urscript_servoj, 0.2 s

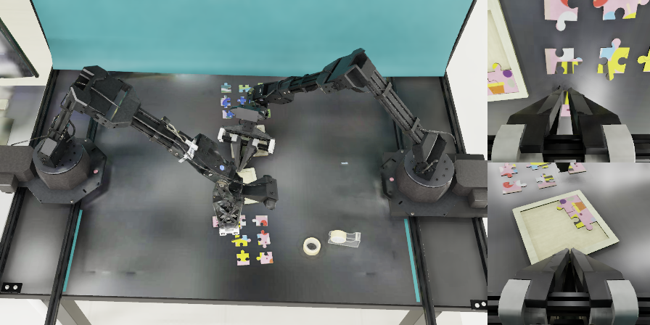R joints -28 50 -6 -117 -84 45, 41 10 15, -89 21 -41, 23 97 1, 0. L joints -16 29 5 0 55 -21, -121 32 24, 0 -2 -100, -100 -9 0, 4. Camera -773 -23 1254, 56 1 -83, 3 -100 0
servoj([-0.4919, 0.8641, -0.1116, -2.0380, -1.4577, 0.7824]) # right
rq_move(255) # right
servoj([-0.2795, 0.5072, 0.0874, 0.0055, 0.9616, -0.3712]) # left
rq_move(240) # left

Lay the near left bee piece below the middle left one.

servoj([-0.4949, 0.8709, -0.1055, -2.0575, -1.4416, 0.7907]) # right
servoj([-0.2720, 0.5301, 0.0878, 0.0024, 0.9622, -0.3681]) # left
rq_move(255) # left
